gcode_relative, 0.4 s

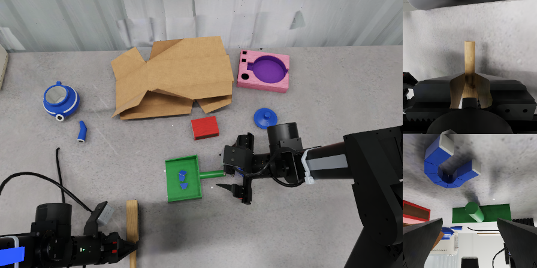R 324 -109 43, 20 74 -64, -97 26 0, 78. L 167 129 40, -2 -71 -70, 2 70 -71, 14. Camera 139 -20 740, 38 -6 -92, -12 -99 1

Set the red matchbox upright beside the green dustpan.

T1 G91 G1 X22.8 Y5.6 Z1.4 A-1.0 B0.9 C-26.0 S92.2
T2 G91 G1 X-0.7 Y0.4 Z-0.1 A-0.3 B0.0 C0.3 S38.1
